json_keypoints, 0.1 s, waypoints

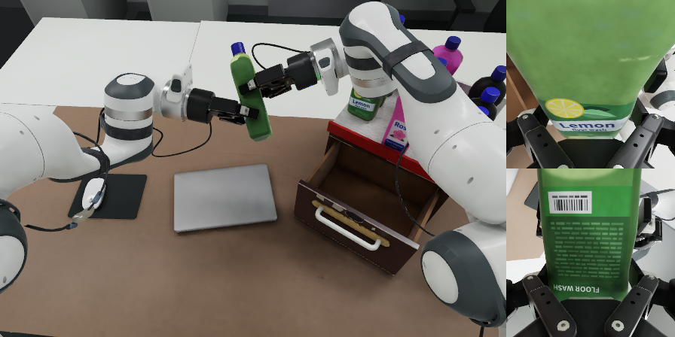R 604 68 391, -22 91 -35, -60 15 78, 84. L 557 29 363, -15 -99 -8, -57 2 82, 88. Camera -4 -7 924, 60 6 -80, 8 -100 -1
{"right": {"points": [630.9, -41.3, 432.7, 635.6, 60.1, 350.5, 573.0, 75.9, 431.5]}, "left": {"points": [575.1, 146.8, 372.2, 526.7, 29.6, 407.0, 588.2, 27.5, 318.5]}}

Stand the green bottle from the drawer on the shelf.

{"right": {"points": [630.7, -41.4, 432.7, 629.2, 61.8, 359.0, 579.2, 74.1, 423.2]}, "left": {"points": [579.2, 144.5, 372.5, 529.8, 28.0, 408.6, 592.2, 24.2, 320.8]}}
